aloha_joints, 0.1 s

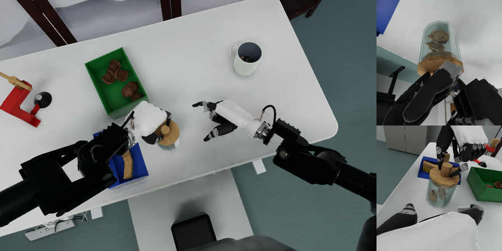R joints 18 -34 36 88 -84 -12 11, 383 -102 93, -4 91 -41, 97 13 20, 90, tips -18 115 191, -9 204 182, -25 143 149, -46 147 143, -68 151 138. L joints -82 23 9 -91 78 -5 18, 383 2 104, -33 -39 -86, 76 -66 1, 30, tips 44 117 189, 44 185 194, 49 130 148, 69 135 140, 89 138 129. Camera 191 -17 810, 26 -7 -96, -26 -96 0
[-1.429, 0.403, 0.161, -1.593, 1.354, -0.094, 0.320, 0.30, 0.044, 0.117, 0.189, 0.044, 0.185, 0.194, 0.049, 0.130, 0.148, 0.069, 0.135, 0.140, 0.089, 0.138, 0.129, 0.314, -0.597, 0.623, 1.530, -1.469, -0.210, 0.200, 0.95, -0.018, 0.115, 0.191, -0.009, 0.204, 0.182, -0.025, 0.143, 0.149, -0.046, 0.147, 0.143, -0.068, 0.151, 0.138]

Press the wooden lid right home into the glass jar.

[-1.425, 0.402, 0.163, -1.586, 1.352, -0.097, 0.307, 0.54, 0.043, 0.112, 0.190, 0.043, 0.191, 0.193, 0.049, 0.130, 0.148, 0.069, 0.135, 0.140, 0.089, 0.138, 0.129, 0.314, -0.597, 0.623, 1.530, -1.469, -0.210, 0.200, 0.99, -0.018, 0.116, 0.191, -0.010, 0.203, 0.183, -0.025, 0.143, 0.149, -0.046, 0.147, 0.143, -0.068, 0.151, 0.138]
